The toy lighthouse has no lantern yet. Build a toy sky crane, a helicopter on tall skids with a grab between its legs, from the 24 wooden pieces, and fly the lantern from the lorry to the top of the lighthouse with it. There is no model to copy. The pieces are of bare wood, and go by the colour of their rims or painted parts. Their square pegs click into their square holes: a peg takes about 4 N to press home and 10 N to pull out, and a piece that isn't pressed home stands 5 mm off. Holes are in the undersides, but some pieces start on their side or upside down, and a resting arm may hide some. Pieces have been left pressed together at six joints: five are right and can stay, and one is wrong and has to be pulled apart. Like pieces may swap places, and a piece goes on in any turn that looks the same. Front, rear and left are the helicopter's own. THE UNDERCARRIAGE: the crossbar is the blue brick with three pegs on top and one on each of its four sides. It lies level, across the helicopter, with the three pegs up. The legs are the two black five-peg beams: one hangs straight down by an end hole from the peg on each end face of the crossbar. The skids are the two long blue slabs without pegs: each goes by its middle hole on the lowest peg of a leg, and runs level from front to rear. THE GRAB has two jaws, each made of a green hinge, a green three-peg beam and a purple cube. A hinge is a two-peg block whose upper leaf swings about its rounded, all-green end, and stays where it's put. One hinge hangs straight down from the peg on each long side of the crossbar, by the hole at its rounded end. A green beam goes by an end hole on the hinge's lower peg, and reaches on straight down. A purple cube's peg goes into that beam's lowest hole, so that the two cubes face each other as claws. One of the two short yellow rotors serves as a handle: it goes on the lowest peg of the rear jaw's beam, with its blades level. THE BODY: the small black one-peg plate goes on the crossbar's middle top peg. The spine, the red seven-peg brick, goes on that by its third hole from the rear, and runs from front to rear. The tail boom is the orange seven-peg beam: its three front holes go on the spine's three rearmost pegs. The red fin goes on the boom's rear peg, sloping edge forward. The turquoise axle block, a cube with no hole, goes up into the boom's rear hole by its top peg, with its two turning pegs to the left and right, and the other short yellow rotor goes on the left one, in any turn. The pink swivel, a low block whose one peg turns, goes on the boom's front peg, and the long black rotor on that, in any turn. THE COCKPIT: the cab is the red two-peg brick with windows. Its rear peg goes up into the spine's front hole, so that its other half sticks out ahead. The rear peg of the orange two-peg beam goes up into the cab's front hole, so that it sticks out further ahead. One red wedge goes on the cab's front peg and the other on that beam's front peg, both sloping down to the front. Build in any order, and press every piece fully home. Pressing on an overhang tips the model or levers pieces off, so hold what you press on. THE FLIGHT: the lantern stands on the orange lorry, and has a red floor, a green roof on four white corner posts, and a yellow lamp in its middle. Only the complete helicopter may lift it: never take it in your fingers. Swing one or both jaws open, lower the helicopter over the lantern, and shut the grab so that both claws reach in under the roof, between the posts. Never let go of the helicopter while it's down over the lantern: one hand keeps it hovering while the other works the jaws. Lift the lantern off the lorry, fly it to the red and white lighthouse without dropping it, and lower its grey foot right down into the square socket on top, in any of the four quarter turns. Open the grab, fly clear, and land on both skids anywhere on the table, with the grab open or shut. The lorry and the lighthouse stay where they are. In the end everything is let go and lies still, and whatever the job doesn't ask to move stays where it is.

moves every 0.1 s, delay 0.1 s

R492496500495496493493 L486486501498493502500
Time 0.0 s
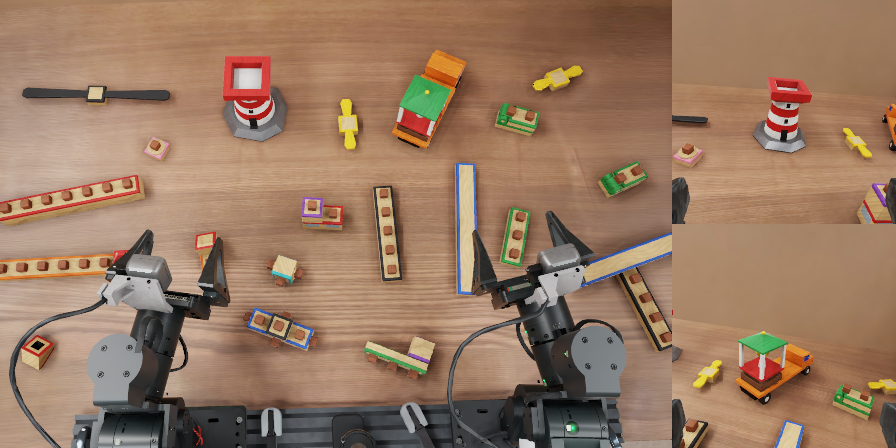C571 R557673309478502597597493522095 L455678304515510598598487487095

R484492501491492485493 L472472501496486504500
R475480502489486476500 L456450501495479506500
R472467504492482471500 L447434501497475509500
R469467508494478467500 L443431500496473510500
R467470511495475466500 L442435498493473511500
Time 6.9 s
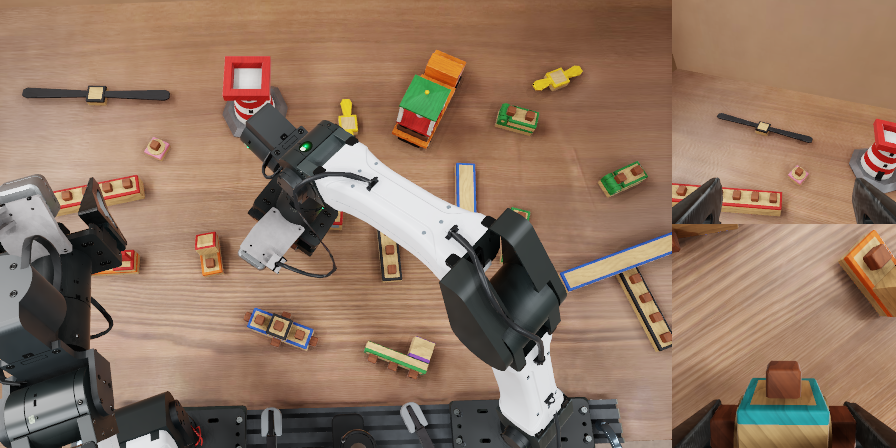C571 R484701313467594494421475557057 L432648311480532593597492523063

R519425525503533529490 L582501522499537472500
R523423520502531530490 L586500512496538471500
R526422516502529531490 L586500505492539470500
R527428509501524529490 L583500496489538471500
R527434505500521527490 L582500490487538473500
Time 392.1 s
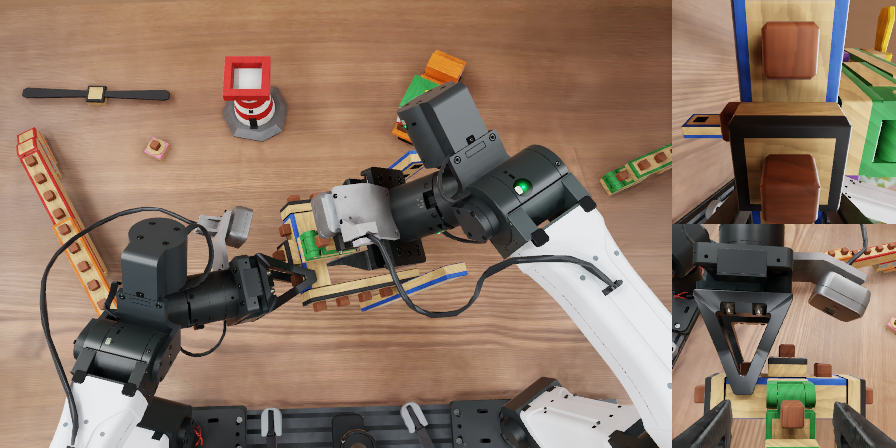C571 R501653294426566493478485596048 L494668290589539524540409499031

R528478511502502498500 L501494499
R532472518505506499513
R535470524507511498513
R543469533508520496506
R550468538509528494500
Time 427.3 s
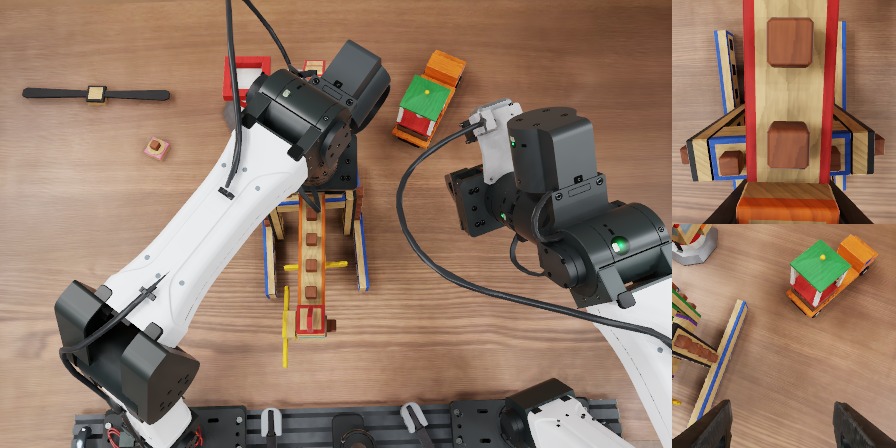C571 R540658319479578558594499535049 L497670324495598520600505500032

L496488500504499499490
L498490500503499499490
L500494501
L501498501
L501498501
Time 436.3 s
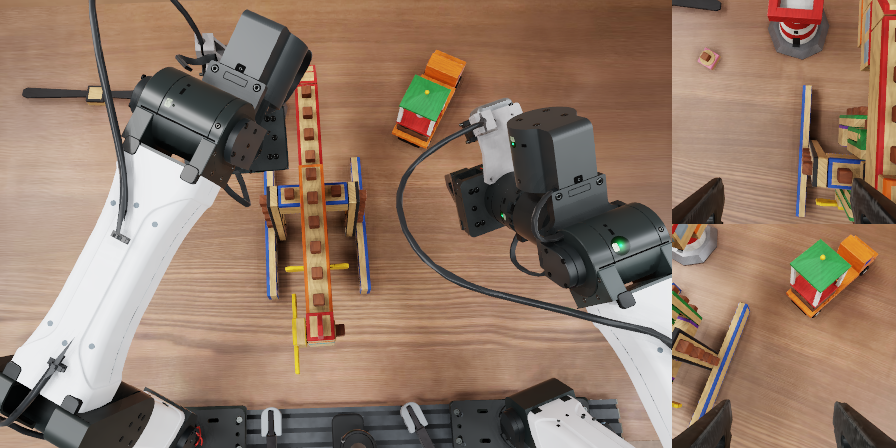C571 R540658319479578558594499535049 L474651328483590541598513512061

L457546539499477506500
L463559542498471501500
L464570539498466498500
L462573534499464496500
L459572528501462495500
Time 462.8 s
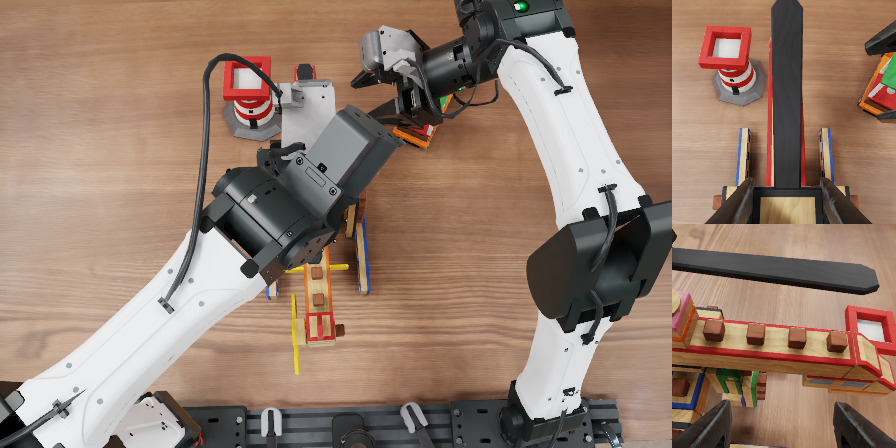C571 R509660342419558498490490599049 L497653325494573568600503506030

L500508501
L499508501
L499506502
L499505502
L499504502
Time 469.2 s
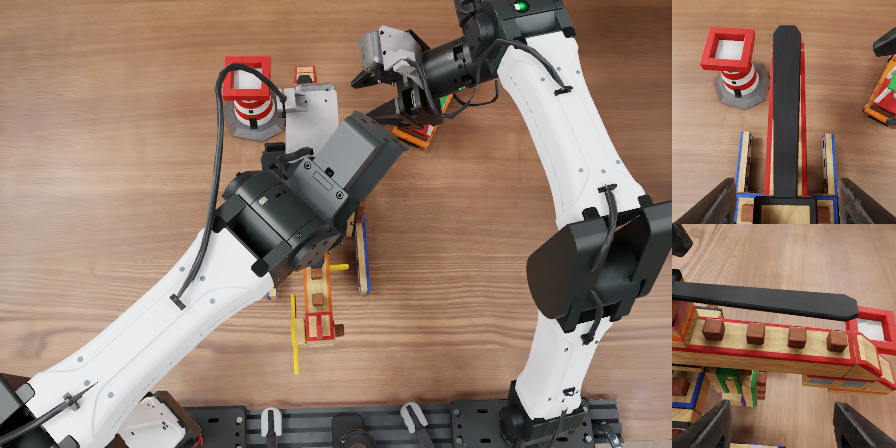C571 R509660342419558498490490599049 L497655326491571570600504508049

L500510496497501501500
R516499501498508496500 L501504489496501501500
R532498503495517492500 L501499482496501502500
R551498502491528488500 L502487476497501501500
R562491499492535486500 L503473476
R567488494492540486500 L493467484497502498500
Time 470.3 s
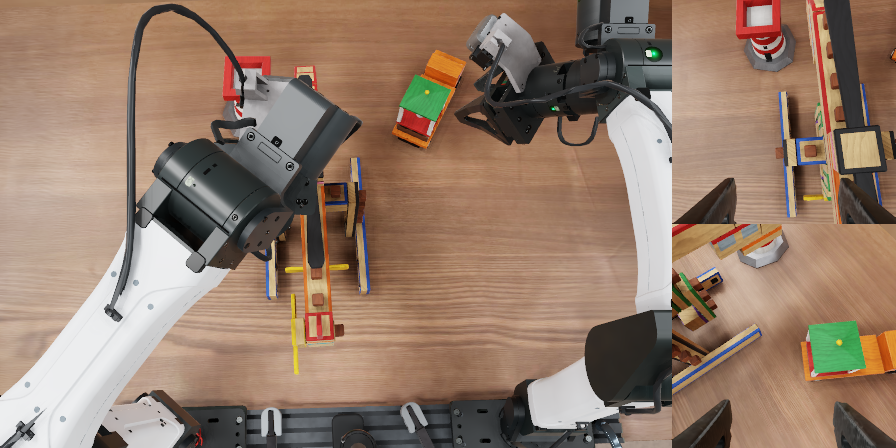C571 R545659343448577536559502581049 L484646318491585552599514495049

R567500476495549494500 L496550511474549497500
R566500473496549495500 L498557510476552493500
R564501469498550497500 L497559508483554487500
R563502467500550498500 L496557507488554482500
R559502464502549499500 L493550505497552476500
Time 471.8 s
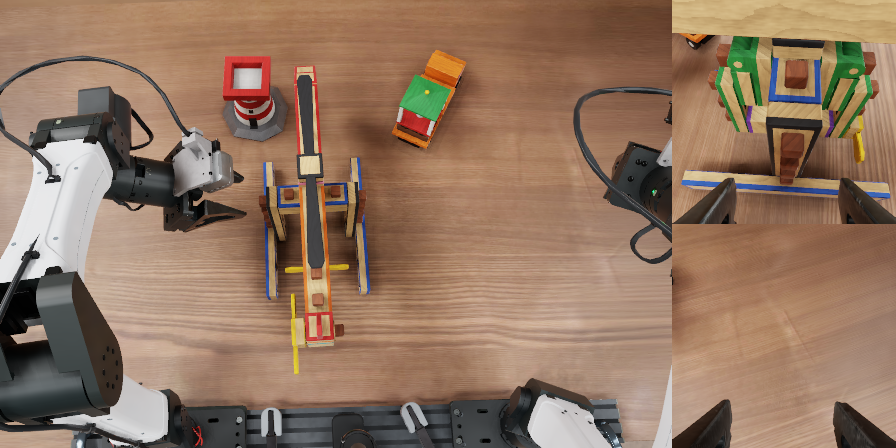C571 R593658322519579558595500468049 L470681318580560510511502401049

R502500497 L509499498500502491500
L508501498498501492500
L507502498497500493500
L506502498497500494500
L504501499498500496500
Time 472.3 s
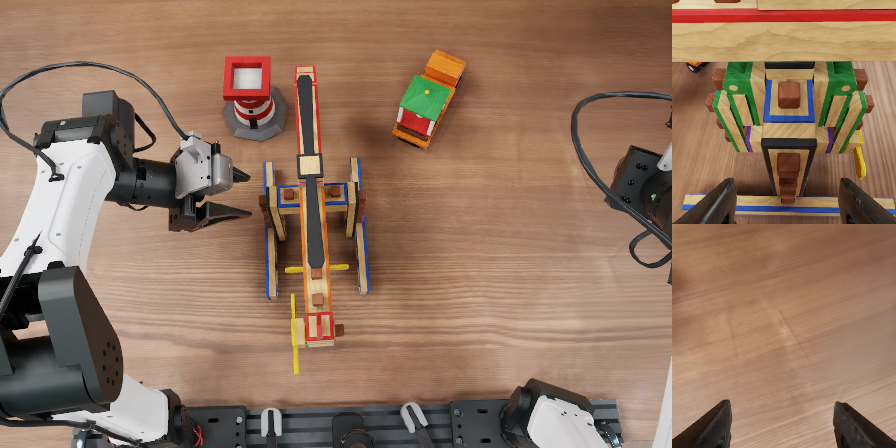C571 R594658321521578558594500467049 L472680318584554509509504400049

L502500500
hold
hold
hold
hold
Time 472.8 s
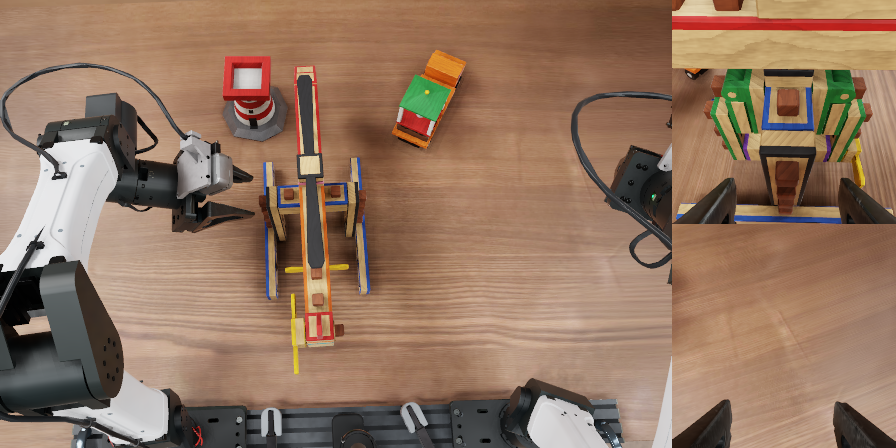C571 R594658321521578558594500466049 L473680318585551509509503400049

L509505500500501501500
L518509500501503502500
L521510499
L517508499497499501500
L512506499496497501500
L510504499496497501500
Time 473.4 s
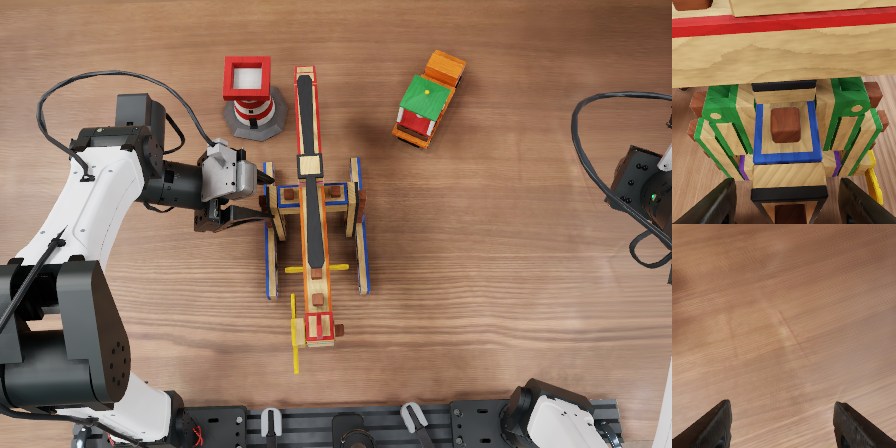C571 R594658321521578558594500466049 L480685319585551507504507400049

L509502499497497501500
L509501500498497501500
L509500500498497501500
L509499500498498501500
L508498500498498501500
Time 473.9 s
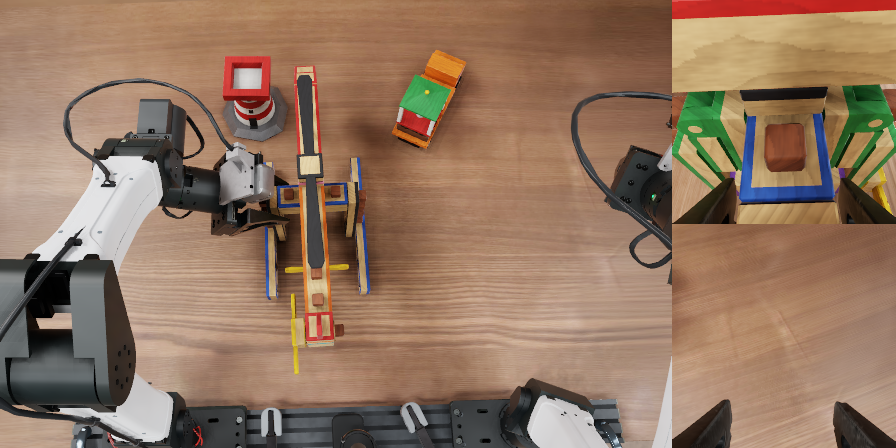C571 R594658321521578558594500466049 L485689319586551506504505400049

L507498500
L504498500499497502500
L502497500499497502500
L500495501500497502500
L499494501
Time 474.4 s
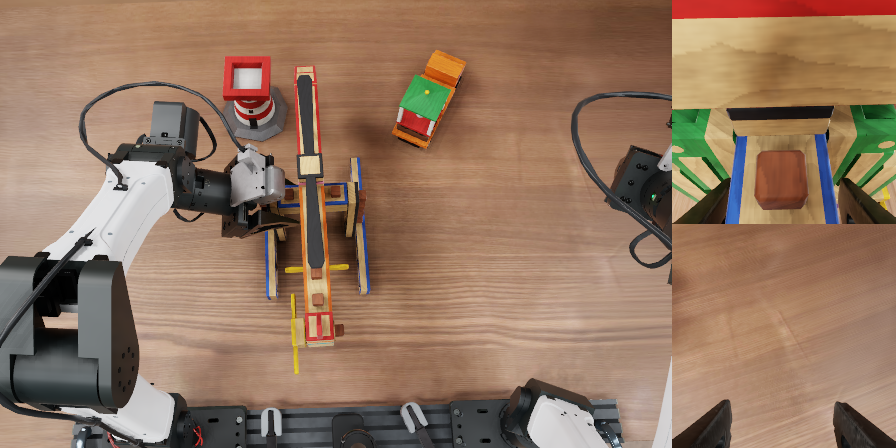C571 R594658321521578558594500466049 L488690319586551505505503400049

L498494501
L498493502
L498493502502499502500
L499493502
L499496502501499501460
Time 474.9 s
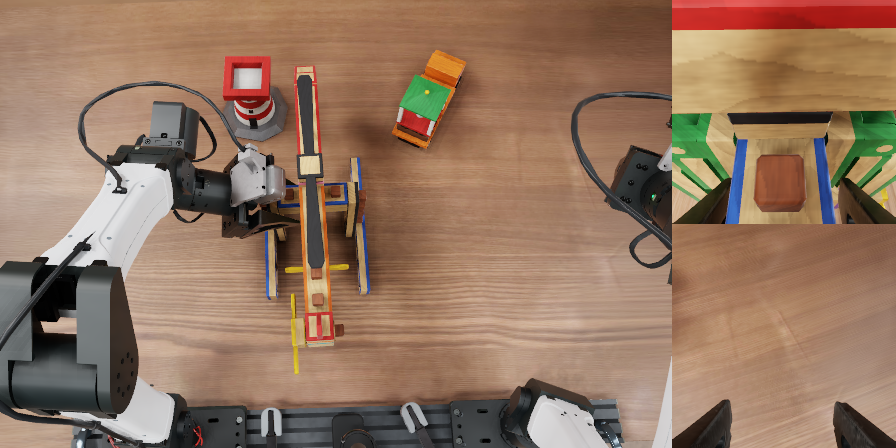C571 R594658321521578558594500466049 L488689318585552506506503400049

L499497502501499501460
L500497501500500500470
L500498501500500500470
L500498501501500500470
L500497502
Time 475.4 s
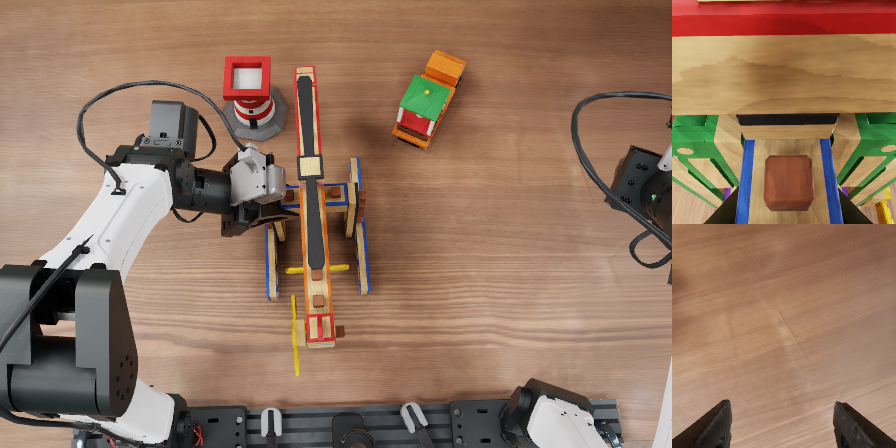C571 R594658321521578558594500466049 L488689319585553507506504400031

L500498501
L500498501
L500498501
L500498501
L500498501
L500498501
L500498501
L500498501
L500498501
L500498501
L500498501
L500498501
L500498501
L500498501
L501498501
L501498501
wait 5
L500481500
L499464499500500500490
L501448501
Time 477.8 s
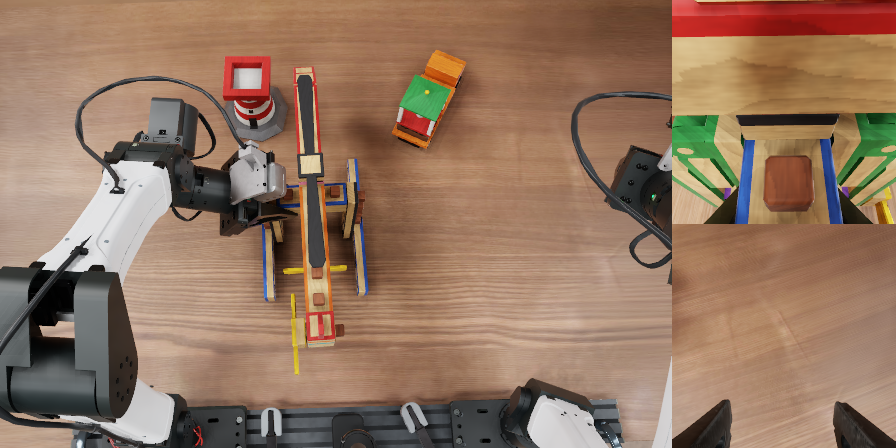C571 R594658321521578558594500466049 L487688318583556506507501400031

L504437502505501496490
L506429505507501492490
L506427504507501491490
L507428502505501491490
L507429501505501491490
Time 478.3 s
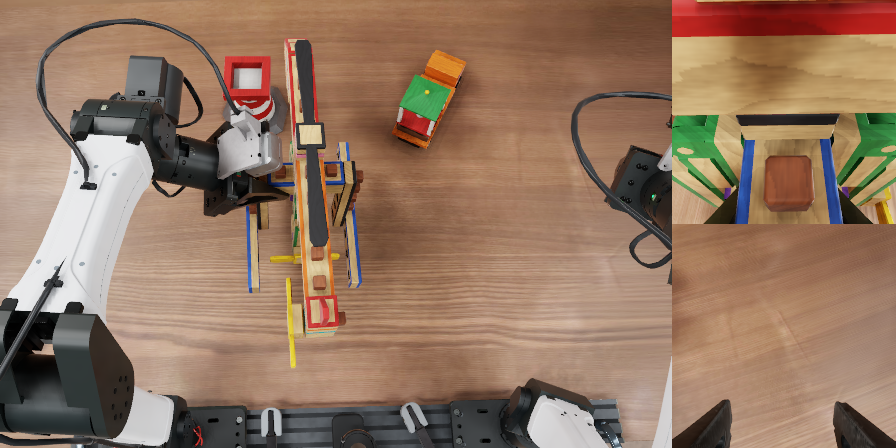C571 R594658321521578558594500466049 L486668319579561506507500400031

L507430501505501491490
L507432501505501490490
L508453502503501490490
L508475504501502490490
L507491504498502491490
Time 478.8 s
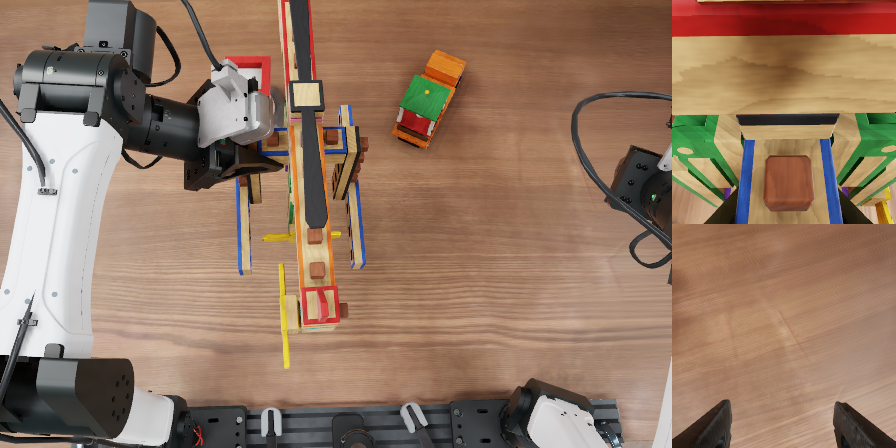C571 R594658321521578558594500466049 L486645318580560510507506400031

L507495504498501491490
L507493504499501491490
L507492503499501491490
L507492502499501491490
L506493502499501492490
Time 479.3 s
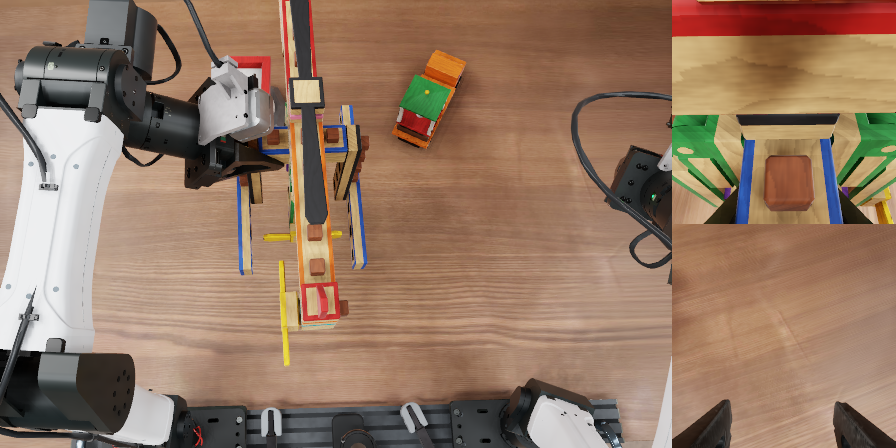C571 R594658321521578558594500466049 L486646318580559508507504400031

L505493501500501494490
L503494500499501495490
L502496500
L501497501
L499498500
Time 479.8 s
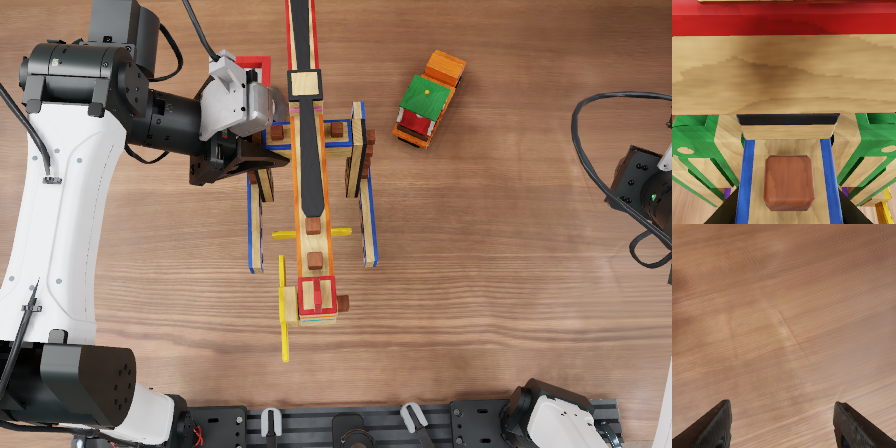C571 R594658321521578558594500466049 L487644319584554507506503400031

hold
hold
hold
hold
hold
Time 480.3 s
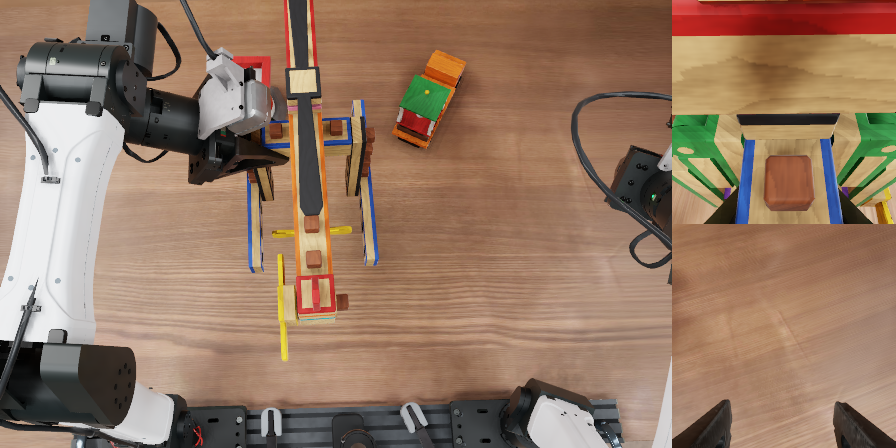C571 R594658321521578558594500466049 L487644319584553507506503400031

R499500500500500500512 L509503508500495501490
R499500500500500500512 L518504516499489501490
R499500500500500500506 L526506521494482500490
L529507514486477500490
L530502517486472499490
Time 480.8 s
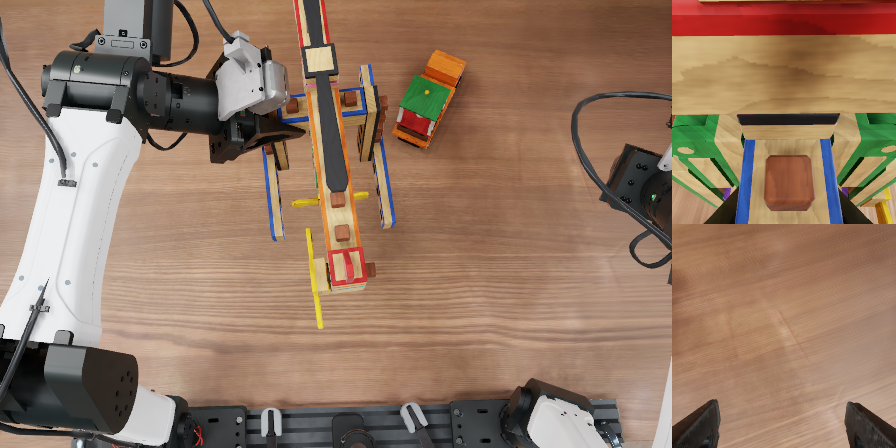C571 R594658321521578558594500466060 L493645329584551518515511402031

L528499521487468499490
L526499525487465499490
L524500529488463499490
L522500535491461499490
L520501541493460499490
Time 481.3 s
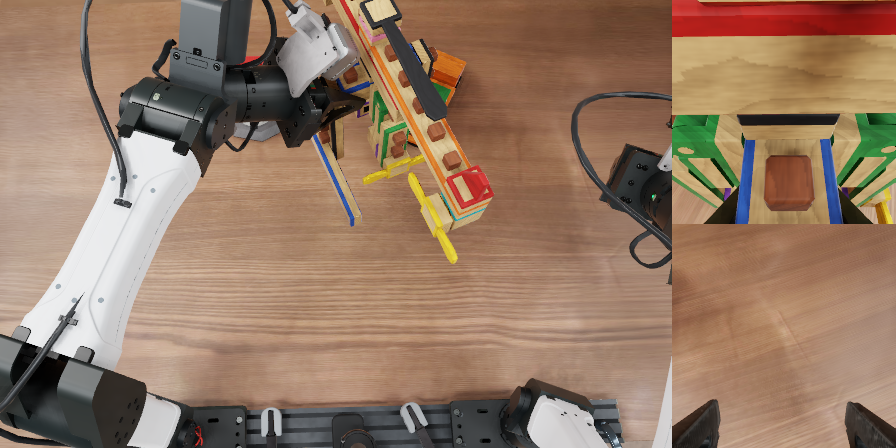C571 R594658321521578559594500466060 L510643338579549536541500409031

L519505547494459500490
L518504553495458501490
L516494557500457500490
L513481556505457499490
L509472551508460498490
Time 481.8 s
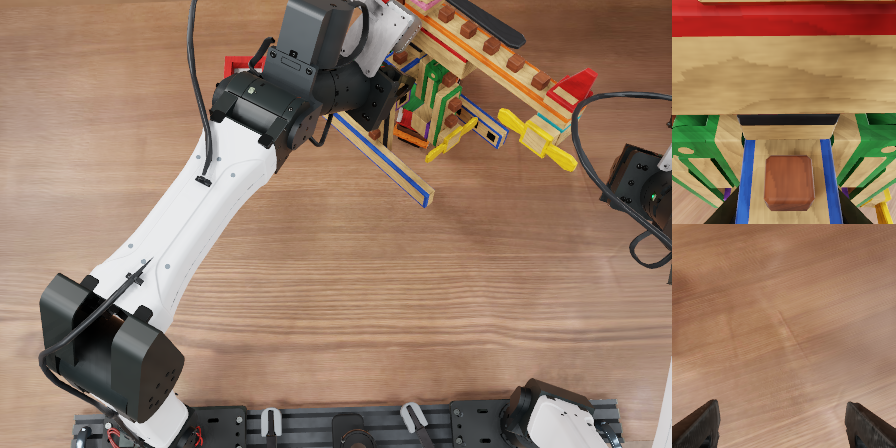C571 R594658321521578559594500466060 L525652350564559550568488428031

L506470547510463498490
L495471535510469499490
L487473526510475500490
R488499500503498498500 L482472519510480500490
R475497500506497497500 L483469518512482500490
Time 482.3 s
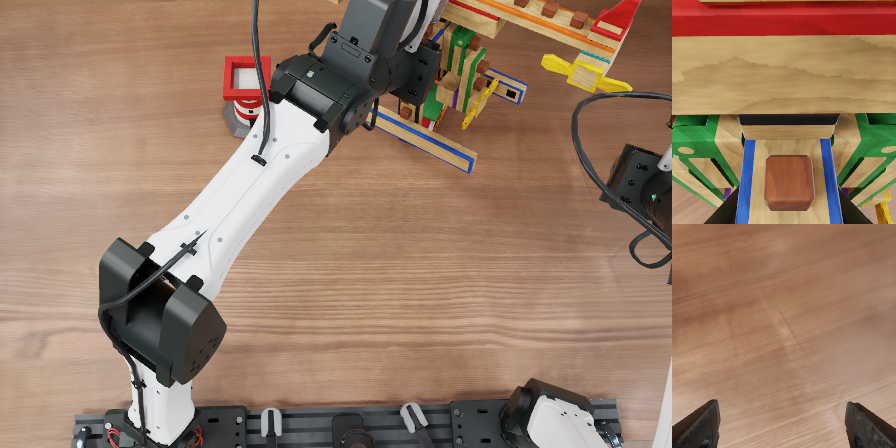C571 R593658321521578559594500467060 L532653359552560561582487444031

R463503509511494491500 L485468517512484500490
R460510517515493486500 L485468516512484500490
R456523517516494485500 L486478515512486500490
R456528514516496484500 L485492513510487502490
R457524512516499487500 L483511508506489504490
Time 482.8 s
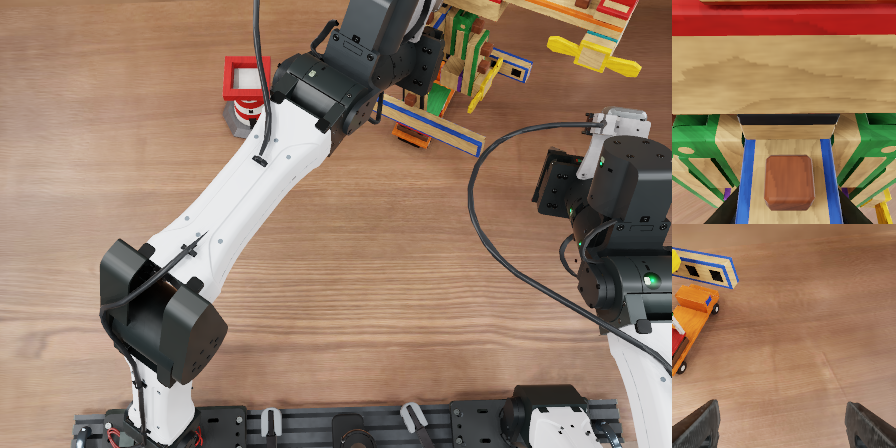C571 R573661328519559579598493482060 L533648362551553568584487447031

R460519512515501490500 L481529504502489506490
R462514520512504494500 L480535501500490507490
R462515529508506496500 L480528501501490506490
R464517530504506498500 L481511502503490504490
R466516527503506499500 L482501502504490504490
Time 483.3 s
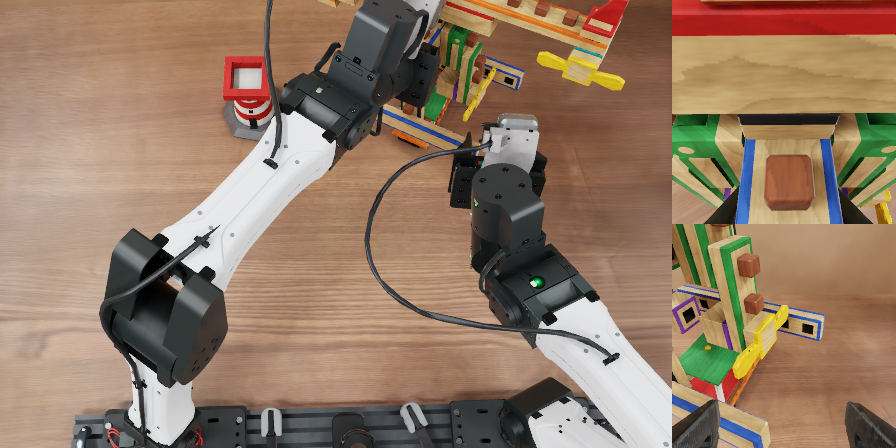C571 R550668337517538591598489486060 L533659363549554568585487449031

R480503518504505500500 L482497502504491504490
R491492511504504501500 L481496502504491504490
R499485507504504501500 L481497501504491504490
R498485507504502502500 L481497501504491504490
R496486507504501501500 L482496501504491504490
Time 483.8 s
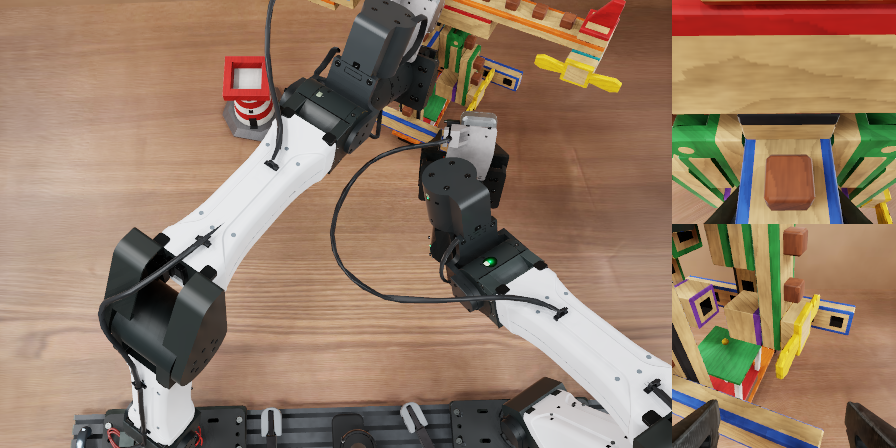C571 R545674341521538590598488482060 L533660363549554569585488449031

R496486507503501501500 L485490503504492503490
R496490505 L489488504504494502490
R498496503 L493491503503496501490
L496496502502497501490
R500502500 L499501502
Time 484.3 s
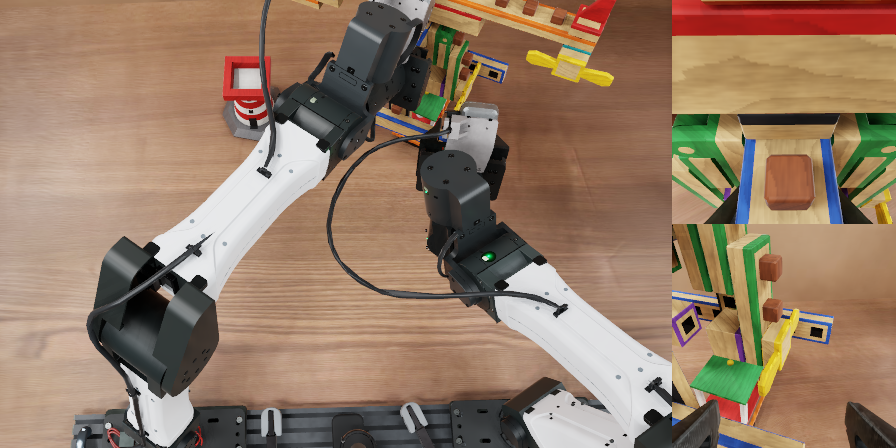C571 R544670343521535591598490481060 L529658363543553573589491455031

L501504501
L502504501
L502504500
L502504500
L501504501
L501504501
L501504501
L501504501
L501504501
L501504501
R504504510499501500500 L501504501
R508508520 L501504501
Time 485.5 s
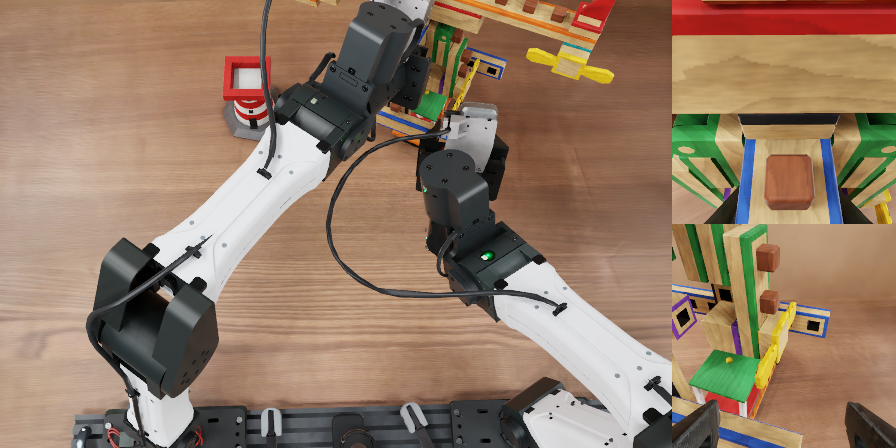C571 R544671343522536591598489481060 L529657363541552574589492456031

R509511526 L501503500
R509510528 L500503501
R506507523 L500503501
R504505519 L501503500
R502503513 L501503500
